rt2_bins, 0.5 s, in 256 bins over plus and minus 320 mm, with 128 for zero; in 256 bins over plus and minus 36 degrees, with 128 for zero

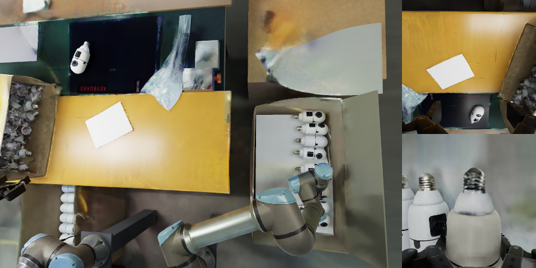R 276 -824 -368, -42 -9 -90, 91 1 -42, 69. L 377 307 409, 46 0 -89, -1 100 0, 88. Camera 487 -483 1192, 6 19 -98, 2 -98 -19

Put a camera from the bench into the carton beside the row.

0 128 128 126 128 128 128 171 128 128 128 128 128 128 0
